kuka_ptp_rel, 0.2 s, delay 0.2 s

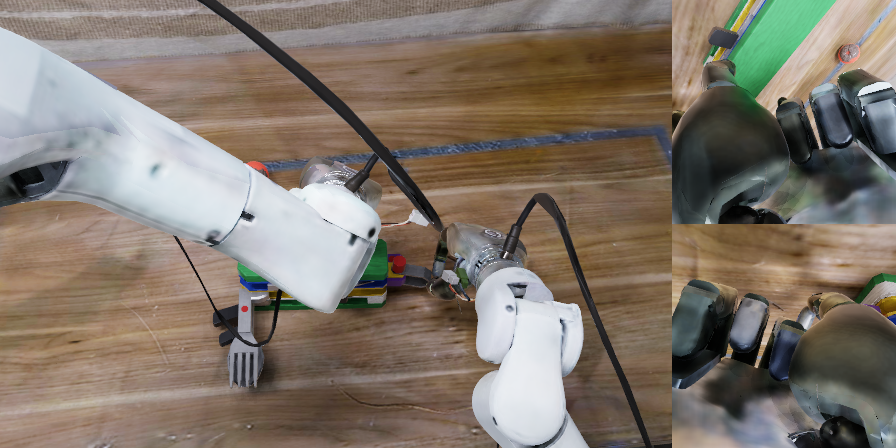R joints -51 -14 -23 -125 -84 -47 57, 505 -160 44, 20 29 -94, -83 55 0, 0, tips -3 -155 237, -5 -159 236, 5 -144 145, 30 -140 147, 46 -147 132. L joints -63 9 131 -113 -51 58 16, 524 -41 125, 7 23 -97, 99 -16 3, 63, tips -54 129 237, -51 203 234, -22 150 141, 1 149 140, 15 160 128. Camera 29 42 881, 57 -9 -82, -15 -99 0

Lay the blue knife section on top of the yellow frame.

L: PTP_REL {A1 0.13, A2 6.48, A3 5.43, A4 -2.42, A5 7.26, A6 -8.06, A7 5.77}
L: GRIP(65.0)
